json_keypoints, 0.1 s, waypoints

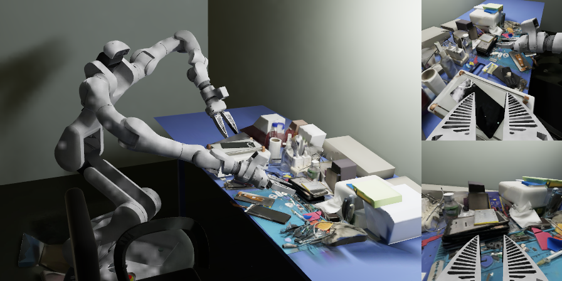R 821 -61 52, 83 39 -41, 43 -90 0, 46. L 499 144 187, 59 -25 -77, -39 -92 -1, 61. Camera 1066 -1665 841, -32 88 -34, 94 34 0
{"right": {"points": [721.6, -108.0, 100.9, 806.5, -31.1, 52.2, 834.9, -90.9, 52.3]}, "left": {"points": [428.3, 173.3, 279.4, 482.9, 106.6, 186.6, 514.7, 181.2, 187.1]}}

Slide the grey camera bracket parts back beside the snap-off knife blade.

{"right": {"points": [668.5, -138.7, 155.4, 754.5, -62.7, 107.2, 782.2, -122.8, 107.2]}, "left": {"points": [427.5, 173.2, 279.8, 482.0, 106.1, 187.1, 514.0, 181.5, 187.5]}}
